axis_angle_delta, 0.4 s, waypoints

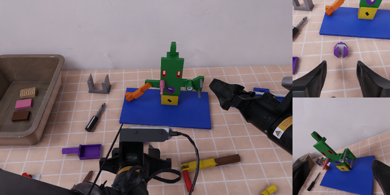R 391 -161 155, 87 45 -19, 26 -75 -61, 99. L 309 48 52, 80 -6 -60, -5 -100 2, 49. Camera 14 18 543, 68 2 -73, -1 -100 -3

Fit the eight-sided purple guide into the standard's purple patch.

right gripper: 10.0
left position: 3.8 -0.1 -3.1; rotation: 0.95 -0.19 -0.25 1.0; gripper: 4.8
